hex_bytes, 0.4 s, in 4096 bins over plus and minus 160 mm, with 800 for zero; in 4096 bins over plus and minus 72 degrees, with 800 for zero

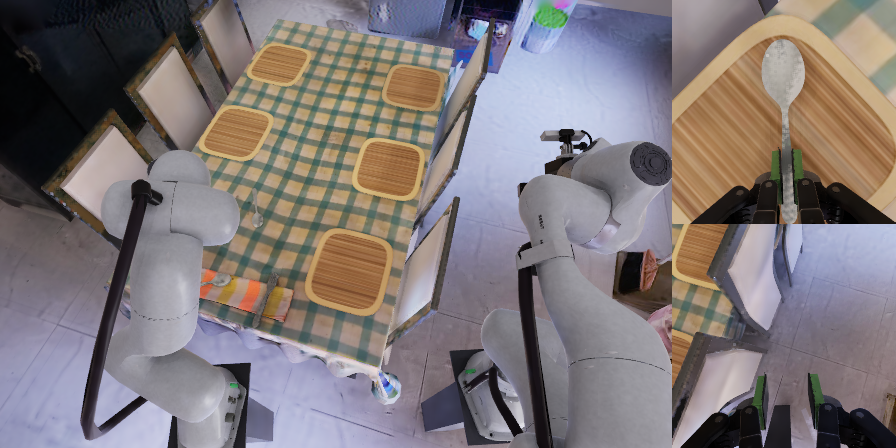R 455 745 530, -2 88 48, 100 0 5, 39. L -531 1086 725, -22 93 29, 86 4 51, 11. Camera 1134, -1 86 51, 100 1 0

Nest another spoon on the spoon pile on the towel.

8008008008008008008C563C7A16BB7408019F7FFF
